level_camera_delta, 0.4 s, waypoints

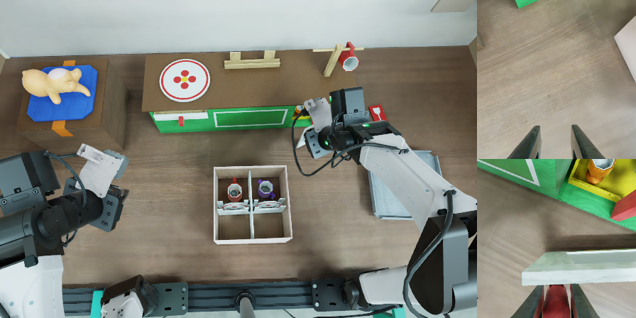R 198 688 315, -18 90 40, 91 0 41, 14. L -238 561 139, 18 87 46, 93 0 -37, 19. Camera 791, 0 94 35, 100 0 0

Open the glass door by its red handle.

R548500461495476497494 L500500499500500500501
